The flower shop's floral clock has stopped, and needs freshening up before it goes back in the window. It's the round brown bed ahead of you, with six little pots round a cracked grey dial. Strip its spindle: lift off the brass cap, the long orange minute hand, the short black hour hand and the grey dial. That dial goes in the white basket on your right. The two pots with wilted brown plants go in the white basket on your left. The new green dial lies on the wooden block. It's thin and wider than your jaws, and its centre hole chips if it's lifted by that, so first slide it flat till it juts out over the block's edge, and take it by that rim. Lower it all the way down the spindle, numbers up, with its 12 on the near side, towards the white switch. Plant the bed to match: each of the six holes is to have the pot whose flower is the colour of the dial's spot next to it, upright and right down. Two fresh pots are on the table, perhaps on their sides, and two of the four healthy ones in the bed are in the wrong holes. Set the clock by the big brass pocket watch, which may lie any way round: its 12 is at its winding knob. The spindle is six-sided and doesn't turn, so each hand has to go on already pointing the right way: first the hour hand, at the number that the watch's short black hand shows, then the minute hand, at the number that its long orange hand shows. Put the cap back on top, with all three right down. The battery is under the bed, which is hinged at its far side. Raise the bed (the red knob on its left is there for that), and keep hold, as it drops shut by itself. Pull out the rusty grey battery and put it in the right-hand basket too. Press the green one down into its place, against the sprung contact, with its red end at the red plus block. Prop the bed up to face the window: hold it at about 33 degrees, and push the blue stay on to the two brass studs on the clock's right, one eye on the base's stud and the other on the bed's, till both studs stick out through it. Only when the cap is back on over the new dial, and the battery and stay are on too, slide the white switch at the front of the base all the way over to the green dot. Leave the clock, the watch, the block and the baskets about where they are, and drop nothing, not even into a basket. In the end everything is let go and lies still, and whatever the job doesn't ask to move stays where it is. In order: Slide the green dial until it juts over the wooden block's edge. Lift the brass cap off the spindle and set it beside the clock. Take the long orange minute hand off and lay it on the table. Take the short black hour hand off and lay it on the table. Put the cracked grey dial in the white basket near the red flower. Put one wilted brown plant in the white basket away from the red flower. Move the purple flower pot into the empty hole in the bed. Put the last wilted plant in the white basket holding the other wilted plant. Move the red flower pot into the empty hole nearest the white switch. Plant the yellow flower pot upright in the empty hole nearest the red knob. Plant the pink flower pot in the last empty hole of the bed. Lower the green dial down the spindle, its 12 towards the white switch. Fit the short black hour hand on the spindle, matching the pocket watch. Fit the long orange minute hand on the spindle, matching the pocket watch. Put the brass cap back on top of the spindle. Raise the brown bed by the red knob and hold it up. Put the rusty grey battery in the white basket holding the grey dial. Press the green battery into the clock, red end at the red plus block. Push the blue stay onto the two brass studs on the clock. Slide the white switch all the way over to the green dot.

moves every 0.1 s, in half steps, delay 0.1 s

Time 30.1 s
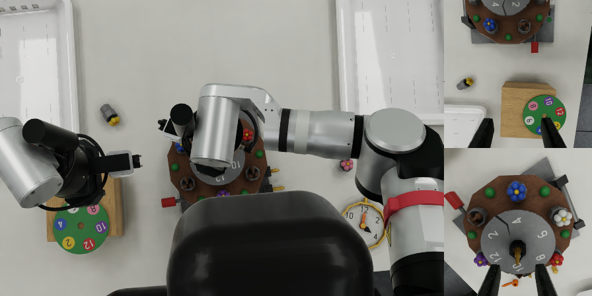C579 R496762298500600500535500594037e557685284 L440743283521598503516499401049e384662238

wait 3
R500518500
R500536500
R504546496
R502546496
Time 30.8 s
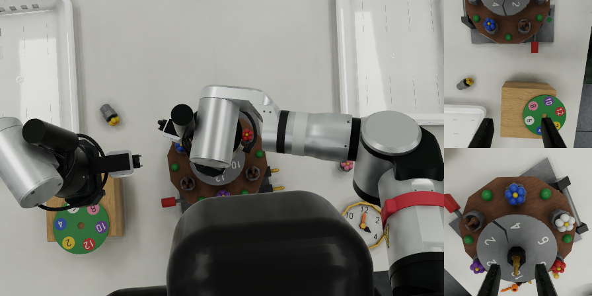C579 R496767299499600500535500594037e556687283 L440743283521598503516499401049e384662238

R502534496
R503520494
R502510496500498498462
R502506498500498498462
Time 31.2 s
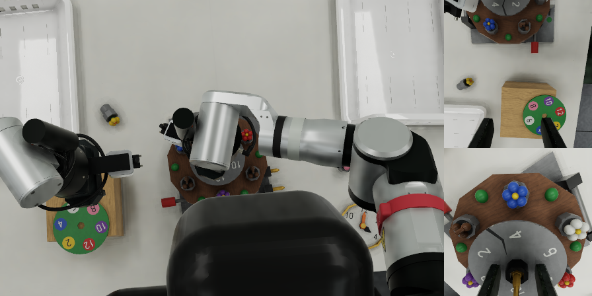C579 R496772299500600500535500594031e555689282 L440743283521598503516499401049e384662238

R502502498500500500476
R504502498500500500476
R504502498500500500476
hold
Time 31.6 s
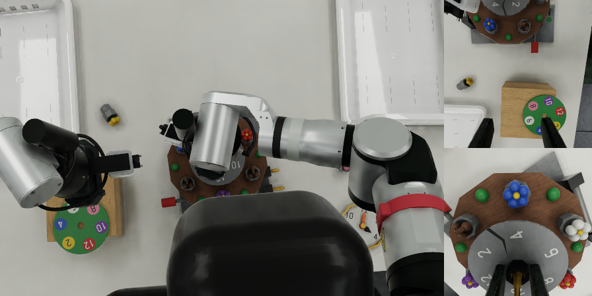C579 R496772298500600500535500594025e555689282 L440743283521598503516499401049e384662238

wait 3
R502480500
R502456500
R502442500
R498438504
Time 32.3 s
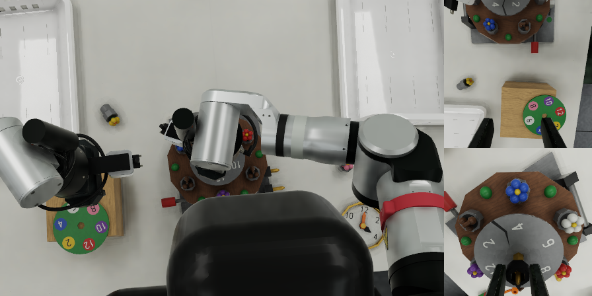C579 R496767298500600500535500594025e557687283 L440743283521598503516499401049e384662238

R518456502502526500490
R540474497502552500490
R557500493500562500490
R561516493500568502490
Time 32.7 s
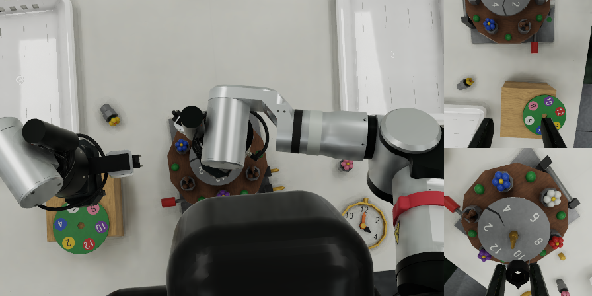C579 R502760297500600500558500581025e563685284 L440743283521598503516499401049e384662238

R565528492500570500490
R563532491500568500490
R561534489500568502490
R563534489500570502490
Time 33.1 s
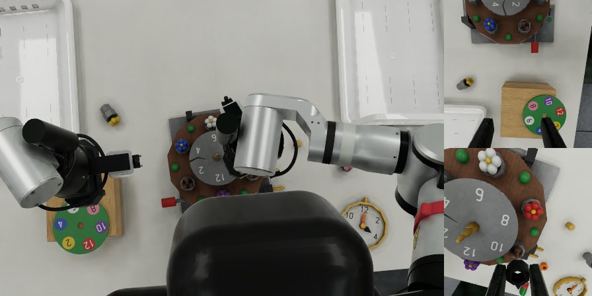C579 R515766296500600501591499541025e575690279 L440743283521598503516499401049e384662238

R563538489498570500490
R561540489498570500490e544532450
R561542489500570500490e543532445
R563546485498570502490
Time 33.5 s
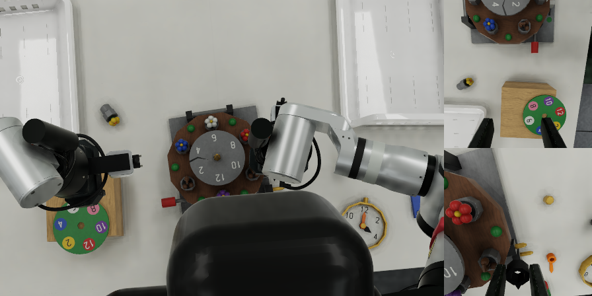C579 R528774294501600501599500488025e585695270 L440743283521598503516499401049e384662238

R563550489498570502490
R565552492498570500490
R563556491500570500490
R563562491500570498490
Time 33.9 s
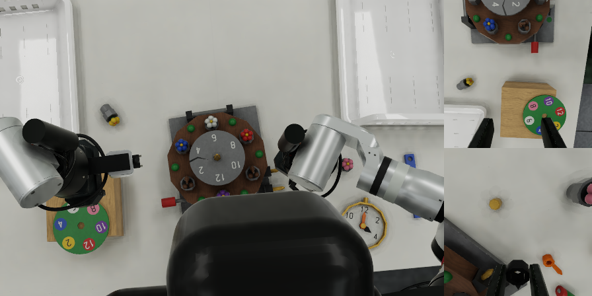C579 R540784292500600500580500439024e592700260 L440743283521598503516499401049e384662238

R543560492498546500490
R519554494498522502490
R504536500500508500490
R498522502
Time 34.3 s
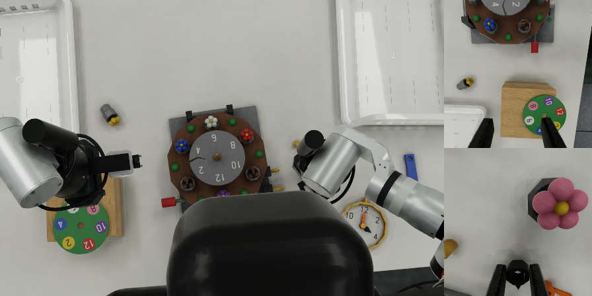C579 R548796291500600500559500419024e593703254 L440743283521598503516499401049e384662238

R496508502
R496500504
R496498504
R496498504
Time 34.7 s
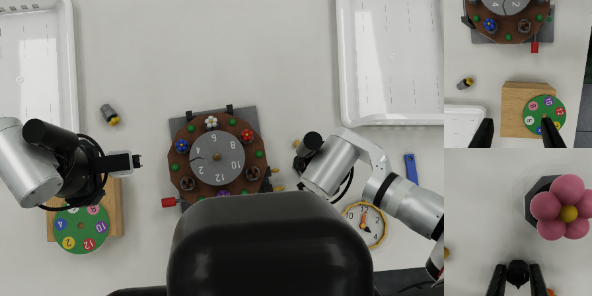C579 R549798290501600499559499419025e592704254 L440743283521598503516499401049e384662238

R496498504
R496498504
R498498504
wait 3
R500500502500500500514
R500500502500500500511
R500500500500500500509
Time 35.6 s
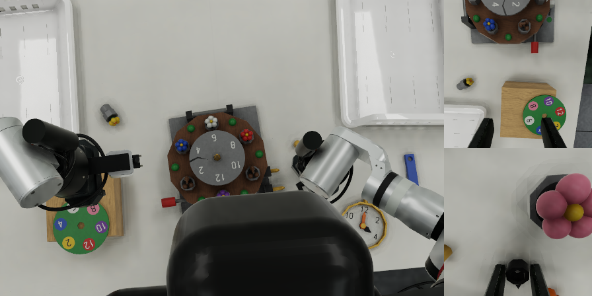C579 R548798291500600500559500419030e592704254 L440743283521598503516499401049e384662238

hold
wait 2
R498472500502500502500
R494446497504500504500
R472438494526500520500
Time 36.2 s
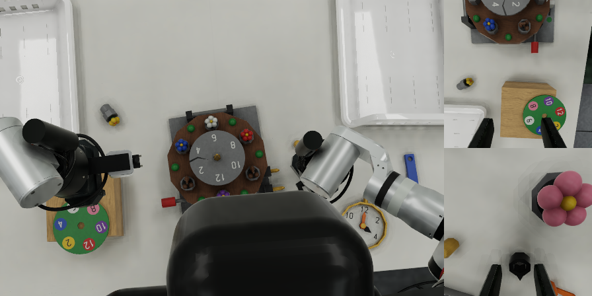C579 R547794291499600501559501419035e594703252 L440743283521598503516499401049e384662238

R449440486547498536500
R446454469551496540493
R446464469551498542493
R445474465549498542492
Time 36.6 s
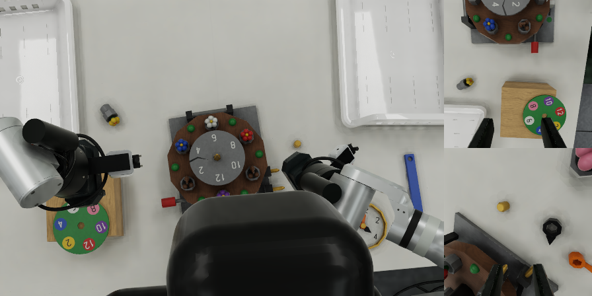C579 R535781291473589535554545429031e603702237 L440743283521598503516499401049e384662238

R441478463549500542495e467530343
R441484463549500542495e426536331
R443492463549502542500
R443498467549504542500
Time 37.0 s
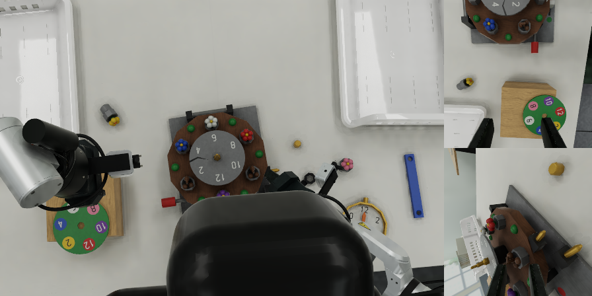C579 R522774287447555564536584458023e595707209 L440743283521598503516499401049e384662238

R440500471548504544500
R446504477543504540500e374536495
R451506484537502535500e406536542
R472506498518502520500
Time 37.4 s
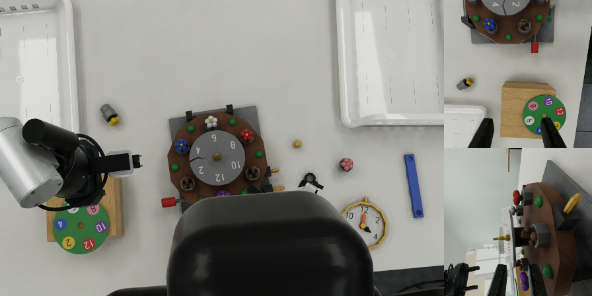C579 R511773282436514576510599490022e571714197 L440743283521598503516499401049e384662238

R490502505
hold
hold
hold
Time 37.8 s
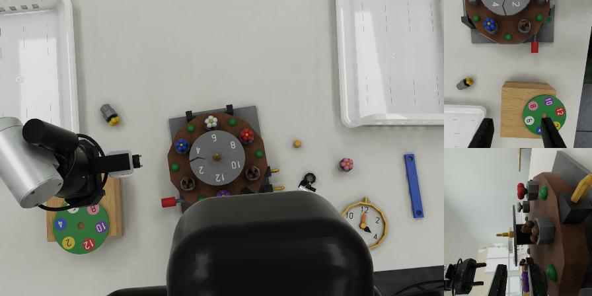C579 R509774282436507577504600495022e565716201 L440743283521598503516499401049e384662238

R489500515
R478498528
R475496532
R478498528e506508527
R484500519e514506523
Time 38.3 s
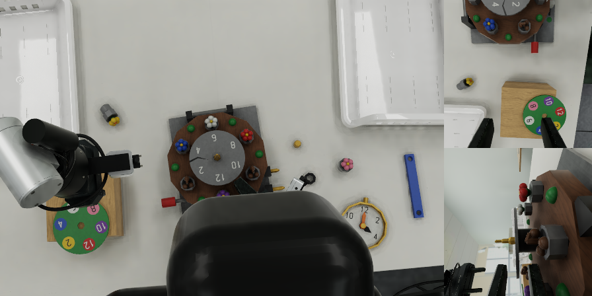C579 R505773287437507577504600495022e564717204 L440743283521598503516499401049e384662238

R487502507
R494504501498498498478
R498502500498498498478
R498498500500498500492
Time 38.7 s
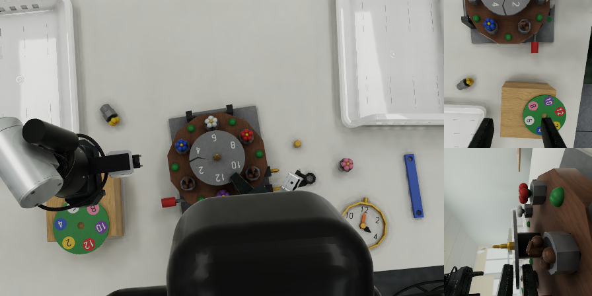C579 R503774289437507577505600494007e565718207 L440743283521598503516499401049e384662238

hold
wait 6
R500478498
R500454498
R500440498
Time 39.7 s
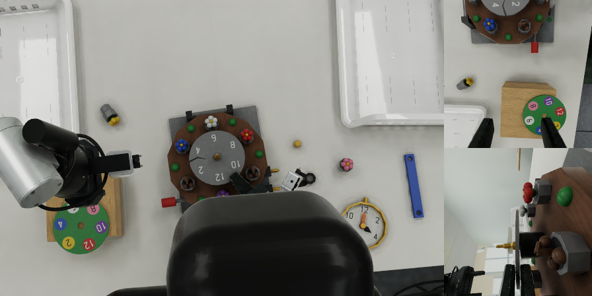C579 R503771289436508576505600494004e567717205 L440743283521598503516499401049e384662238

R500440498
R521450514496508500496e540486481
R539456531492514499496e539486487
R558478549486518499496
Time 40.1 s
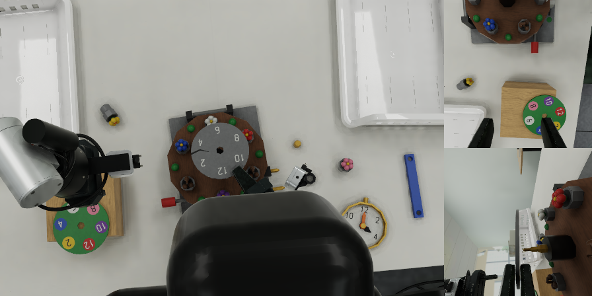C579 R505760291439510579505600491004e573715200 L440743283521598503516499401049e384662238

R577496567482526498496
R584504575482530496496 L526496502
R582502575482530498496 L552492504
R582500577482528500496 L588494510
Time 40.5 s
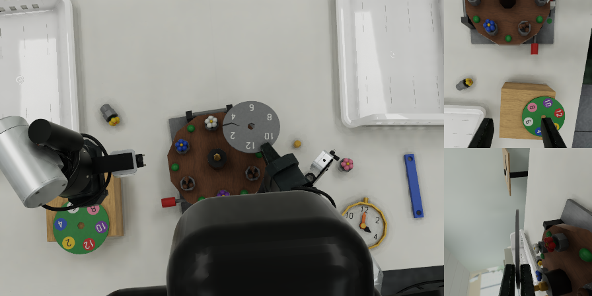C579 R521761304455523586505597476004e575714200 L443743283521598502517499402049e386665240

R582498577482528498496 L605500513
R580498579482528498496 L619512512
R578496579484528499496 L619522514
R580496579484530499496 L617530512
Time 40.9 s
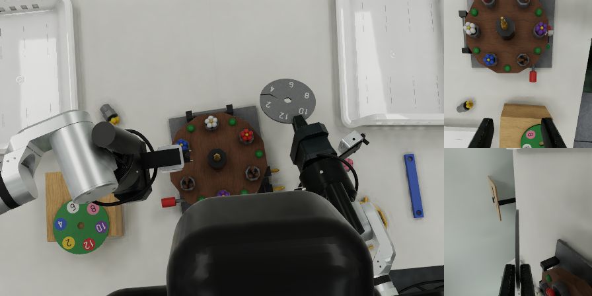C579 R538763319473538589500592461004e573716205 L464745286520598503517499402049e396677252

R580496579484530499496e459518553 L615536512
R578498577482528498496e462516563 L612544510
R576498577482528500496 L610548507
R578496579484528499496 L606554507
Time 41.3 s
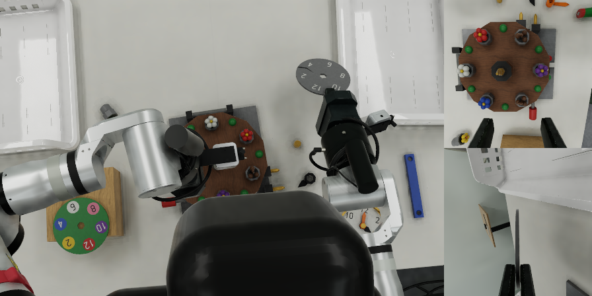C579 R555765334493551585493585448004e567719217 L487753289521598503517499401049e415689262

R577498581484528499496 L604560509
R575498581484528499496e507492601 L594564508
R575496581482528498496e519482608 L586566505
R581494581482526494496 L564552503
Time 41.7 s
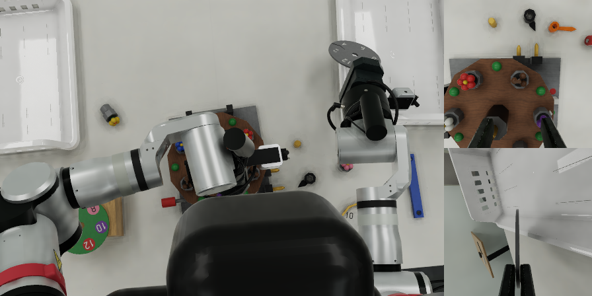C579 R572767349511564576482577438004e565719236 L507766291521598503517499401049e434697265

R581494581484528497496 L548538502
R568506572486524499496 L524520504
R555514563488520499496e515440604 L508504501
R529526537494510499496e512456569
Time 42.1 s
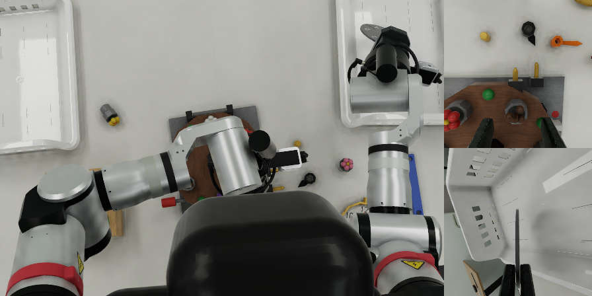C579 R586769361524572565473570433004e567712256 L515773291521598502516499401049e443699265

R512530519
R502534502
R500520502
R500506504
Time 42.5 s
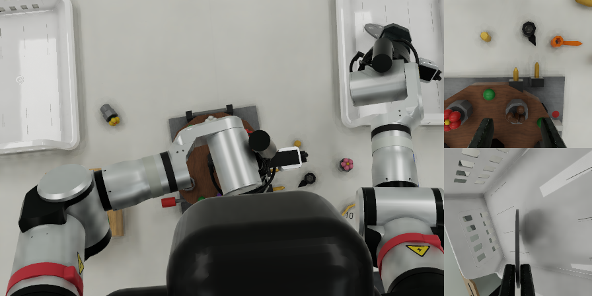C579 R590777365527574562470568433004e568706266 L515773291521598502516499401049e444699265

hold
hold
hold
R494508496500502500507
R491516487
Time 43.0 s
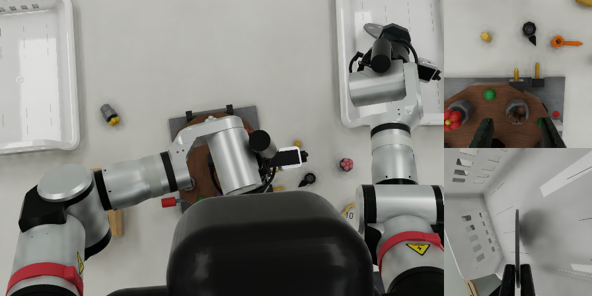C579 R590777366528573562470568433004e567705267 L515773291521598503516499401049e444699265

R488524481
R490530477
R492530477498500502508
R492532477
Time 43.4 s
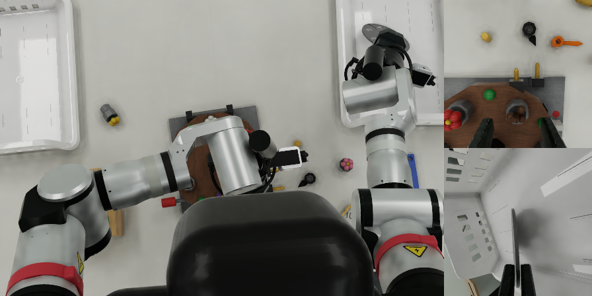C579 R588781363528573563470569434005e566706265 L515773291521598503516499401049e444699265

R492532477
R492532479
R495524484
R499512492
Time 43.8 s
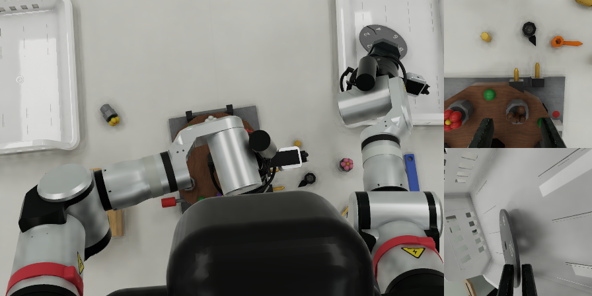C579 R587786360528573562470568433007e565707264 L515773291521598503516499401049e444699265

R498504496
hold
hold
hold
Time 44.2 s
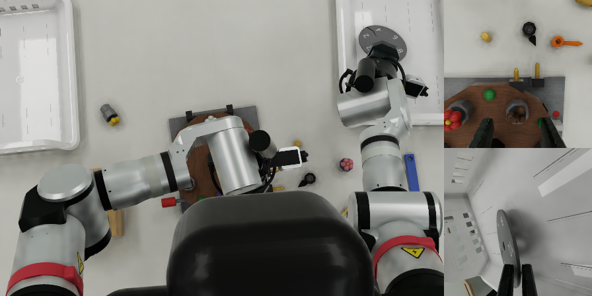C579 R587786360528573562470568433007e565707264 L515773291521598503516499401049e444699265

hold
R500502498500500500514
R500502498500500500513
R500500500500500500507
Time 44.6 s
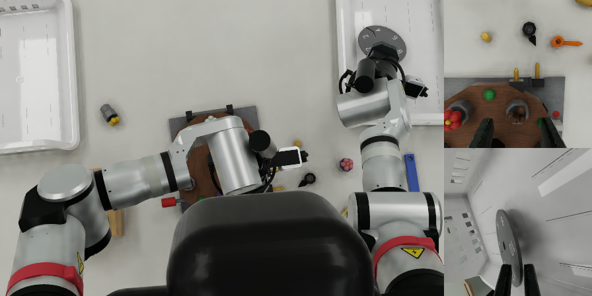C579 R587787359528574562470568433016e565707264 L515773291521598503516499401049e444699265

hold
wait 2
R495480490 L500518500
R490462477 L498534500
R487462469 L498540496
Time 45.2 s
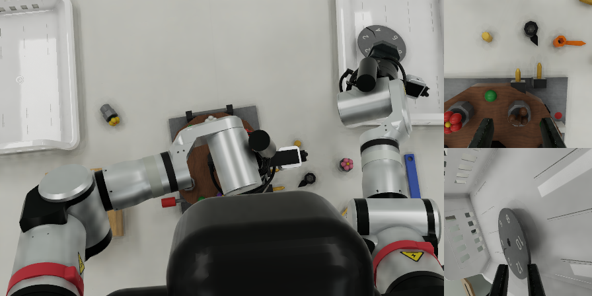C579 R586783358528573562470568433019e565710261 L515775292521598503516500401049e444699265

R487466467 L500536496
R492482479e519512469 L500526496
R495498492e525502490 L500516496
R504500498 L500508496500500502460
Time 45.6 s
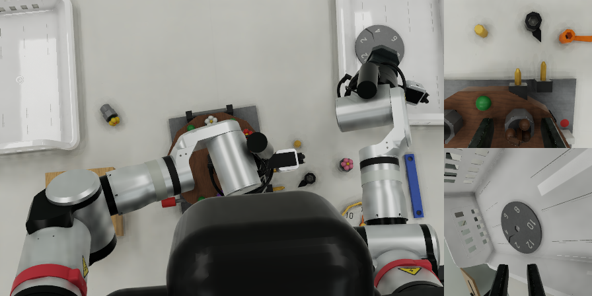C579 R583778354527574562469568433019e567714252 L515781292521598503516499401049e446701263

L502504496500500500460
L502502498500500500465
L500502500500498500470
L500502500500498500470
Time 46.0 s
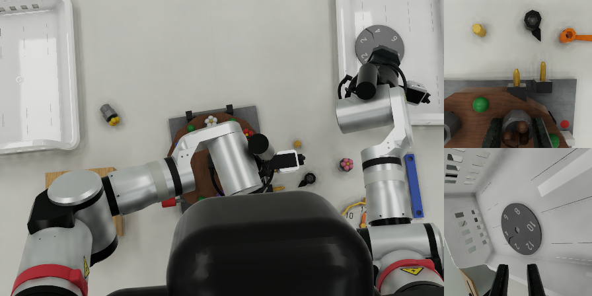C579 R584778353528574562470568433019e568714252 L515781291520598503516500401030e446701263

L500502500500500500470
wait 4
L500480500
L500456500
R479494482494490497500 L482436500502494500490
